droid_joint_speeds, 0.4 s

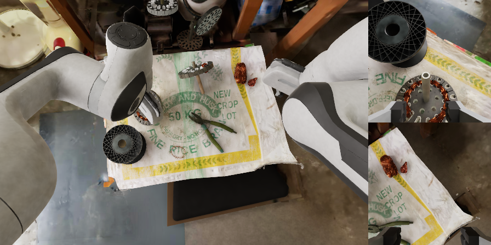R joints -3 14 5 -119 -2 133 79, 583 -279 228, 0 -1 -100, -50 -87 1, 61. L joints -9 36 -9 -98 13 125 -107, 619 136 134, -11 14 -98, 79 61 0, 41. Camera 415 3 753, 21 0 -98, -2 -100 0

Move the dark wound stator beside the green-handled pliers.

[0.00, 0.00, 0.00, 0.00, 0.00, 0.00, 0.00, 0.20, 0.00, 0.00, 0.00, 0.00, 0.00, 0.00, 0.00, 0.44]
